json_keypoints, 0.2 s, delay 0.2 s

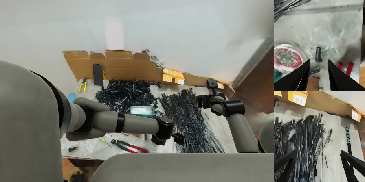R 519 -345 165, 74 -13 -66, 1 -98 20, 89. L 327 -61 52, -1 0 -100, -94 35 1, 35. Base. Camera 67 62 700, 69 -1 -72, 0 -100 2
{"right": {"points": [430.1, -329.4, 244.2, 518.4, -291.3, 154.0, 519.6, -398.5, 176.4]}, "left": {"points": [327.2, -60.9, 172.1, 301.0, -51.1, 52.3, 352.1, -70.2, 52.0]}, "base": [0.0, 0.0, 0.000]}

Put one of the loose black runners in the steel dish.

{"right": {"points": [430.1, -329.2, 244.2, 518.5, -291.3, 153.9, 519.6, -398.5, 176.4]}, "left": {"points": [328.4, -64.5, 159.1, 302.0, -55.3, 39.1, 354.2, -74.5, 39.1]}}
